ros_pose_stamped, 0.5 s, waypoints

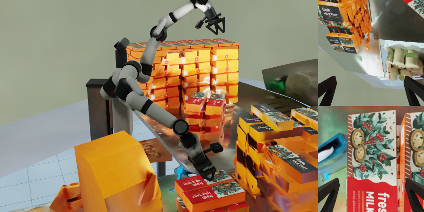R 452 -495 232, 37 34 -86, 42 -89 -17, 89. L 561 152 738, 49 -9 -87, -28 93 -25, 89. Base. Camera 305 -1806 1009, -4 94 -34, 100 4 0
right_pose: {position: {x: 0.4522, y: -0.4951, z: 0.2323}, orientation: {x: -0.946, y: -0.190, z: -0.225, w: 0.135}}
right_gripper: {position: 0.0893}
left_pose: {position: {x: 0.5606, y: 0.1521, z: 0.7380}, orientation: {x: -0.170, y: 0.951, z: -0.090, w: 0.244}}
left_gripper: {position: 0.0894}
base: {forward: 0.0000, left: 0.0000, turn_left: 0.000}

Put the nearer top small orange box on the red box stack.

right_pose: {position: {x: 0.4469, y: -0.4897, z: 0.1940}, orientation: {x: -0.945, y: -0.193, z: -0.227, w: 0.135}}
left_pose: {position: {x: 0.5606, y: 0.1520, z: 0.7380}, orientation: {x: -0.171, y: 0.950, z: -0.090, w: 0.244}}
left_gripper: {position: 0.0892}
base: {forward: 0.0000, left: 0.0000, turn_left: -0.001}
